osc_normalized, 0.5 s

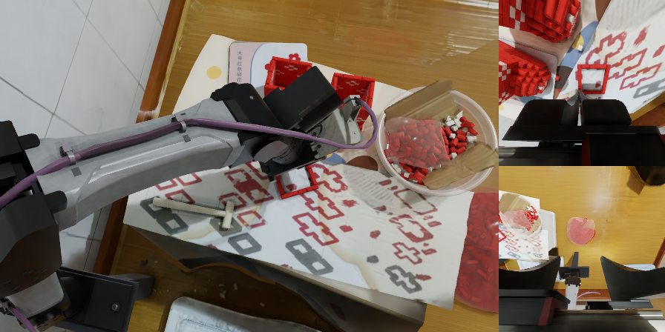R 272 -451 320, 47 -3 -88, -1 -100 2, 87. L 294 78 30, 15 -28 -95, -89 -46 0, 0. Camera 132 49 639, 23 14 -96, 19 -98 -9

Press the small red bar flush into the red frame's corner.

[0.000, 0.000, 0.000, 0.000, 0.000, 0.000, -1.00, -0.017, 0.017, -0.073, 0.034, 0.036, 0.000, 1.00]
